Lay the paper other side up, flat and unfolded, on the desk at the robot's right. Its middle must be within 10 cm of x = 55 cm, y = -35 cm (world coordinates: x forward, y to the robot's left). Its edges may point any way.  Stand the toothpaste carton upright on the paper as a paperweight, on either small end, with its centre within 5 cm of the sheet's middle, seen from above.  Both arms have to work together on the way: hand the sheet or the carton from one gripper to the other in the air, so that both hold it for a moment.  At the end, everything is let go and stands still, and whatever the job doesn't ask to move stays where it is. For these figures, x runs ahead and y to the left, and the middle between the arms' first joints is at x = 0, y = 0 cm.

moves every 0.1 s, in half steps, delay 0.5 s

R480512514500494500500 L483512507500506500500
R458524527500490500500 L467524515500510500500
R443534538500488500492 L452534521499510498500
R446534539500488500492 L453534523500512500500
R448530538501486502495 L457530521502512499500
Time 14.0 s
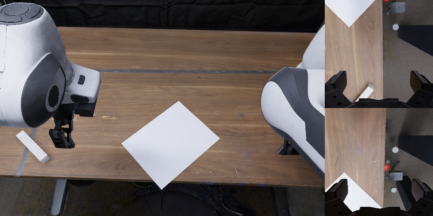C557 R569651324500600497498497400085e566562209 L446648329497600498493498400085e440563212

R467518522500492500500 L475520512502508499500
R468518524500492500495 L472522512500508500495
R460522531500488500495 L464524517500510500495
R442534539500486500500 L452534521499512498500
R464524526500494500500 L467520515500508500500
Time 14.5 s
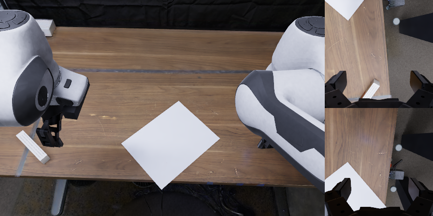C557 R558658331500600497508497400077e566558219 L437654333498600498484498401085e439560218

R469516523501494502494 L474516515500508500500
R460520526501488502494 L468522517500510500500
R441534537500486500500 L452536521500512500500
R465526528500492500500 L469524514500508500500
R471516526500494500495 L473516514500506500500
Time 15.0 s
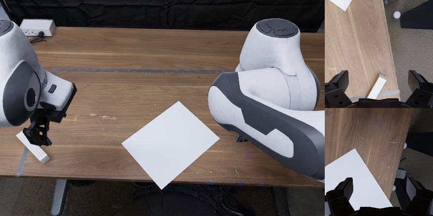C557 R548664338500600497518497402072e566556230 L428660336499600499475498403080e438558224

R461518528500488500495 L465520516500510500500
R441534537500486500500 L450534522500512500500
R465526528500492500500 L470524516500508500500
R473520525502492499495 L473518514502508499495
R461518528502488499495 L465520516502510499495
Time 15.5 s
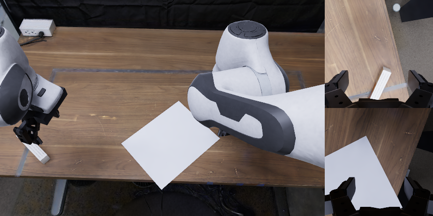C557 R538670345500600498526498403065e563555243 L420667340498600499467498406080e437556233

R441534537500486500500 L451534520499512498500
R467526526500494500500 L472524516499508498500
R471518526500494500494 L478518518500506500500
R461520528500488500494 L468522517502510499500
R441534537500486500500 L449534521499512498500
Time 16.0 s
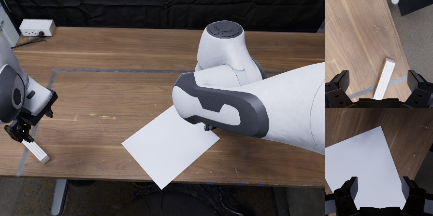C557 R529675351500600499534499406059e561555253 L413672344498600499459499409078e436555240

R465528528500492500500 L468524517499508498500
R470518524502492499495 L475518517500508500500
R461518528502488499495 L468520517502510499500
R441534537500486500500 L451534520502510499500
R465528528499492498500 L469524514500506500500
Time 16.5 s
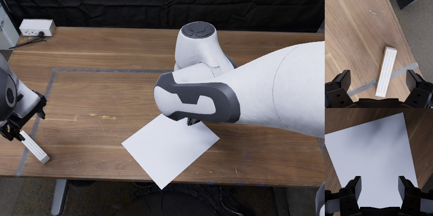C557 R516682360500600499545499411050e557559266 L402679348499600499449499414075e434555251

R471520526500492500495 L477520516499508498495
R464516526500490500495 L470520516501510497495
R450528529500490500500 L459528517499510498500
R462528527499492498500 L469524514500508500500
R475516521502494499500 L480514514502506499500
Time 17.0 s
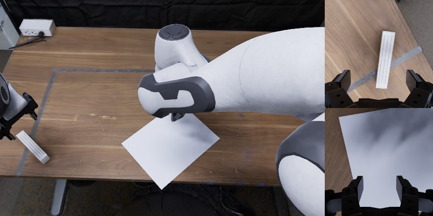C557 R505690367500600499553499415045e553564279 L392686352499600500442499418075e433557263

R481508516500494500500 L481510511
R481512511500494500500 L481512507500504500500
R484512512 L488510507
R487508510500496500500 L491508508
R489506509 L490508506500502500500
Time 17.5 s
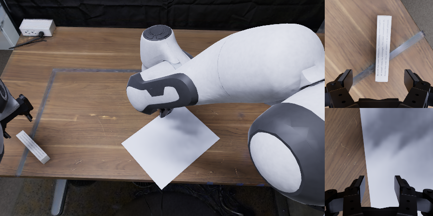C557 R496695373500600499559500419040e549570287 L386691355500600499436499423069e432559272

R488508507499496498500 L490508506500504500500
R488510507 L490508506
R488508507 L491506505
R496504505 L495504503
hold
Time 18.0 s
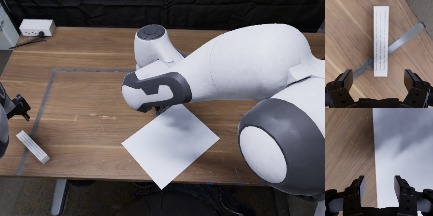C557 R492697376499600500563500422040e547573291 L382694357500600500433499426069e431561277

hold
hold
hold
hold
hold
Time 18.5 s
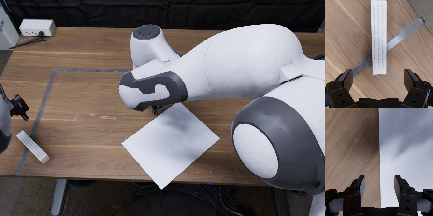C557 R489698377500600499564500423040e546575293 L380695358499600499432499427069e431562279

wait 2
R501522497500498500500 L499526498
R501544495500496500500 L500552496
R501558497 L500570496500498500500
R502548499 L501558497
R500532500 L500540500
R499524498 L500530500
R500516500 L500518500
R501514502 L501514502
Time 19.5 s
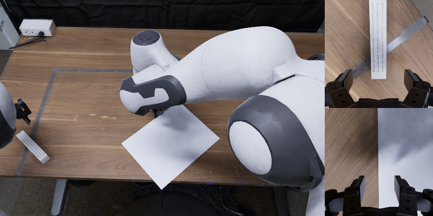C557 R490705377500600499565499424040e545577295 L380702357500600499432499426069e430564283

R501514502 L498514501
R498516501 L498518501
R498514501 L500518500
R498510501 L501512502
R500512500 L500512500
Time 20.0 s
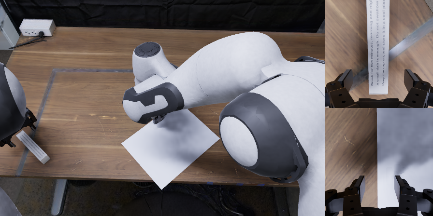C557 R490712376500600499565499424040e544580298 L380711357500600499433499426069e429568290

R500514500 L498514501
R499510503 L501510502
hold
hold
hold
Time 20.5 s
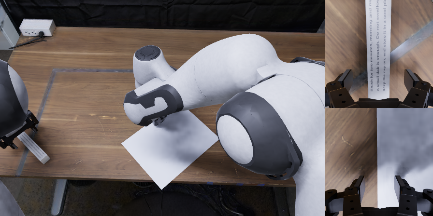C557 R490716376500600499565499424040e543582300 L380716357500600500433500426069e428570293

hold
R501504497 L499498498500498500460
R501506497 L499500498500498500460
R500508500 L501500497500500500460
R499508503 L502500499500500500460
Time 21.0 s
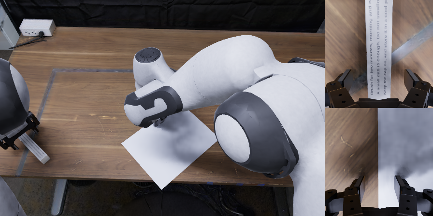C557 R490717377500600499565499424040e543583301 L380717357500600500433500426069e428571295

R499510503 L500500500500500500460
R500500500 L500500500500500500461
L500500500500500500471
L500500500500500500478
L500500500500500500478
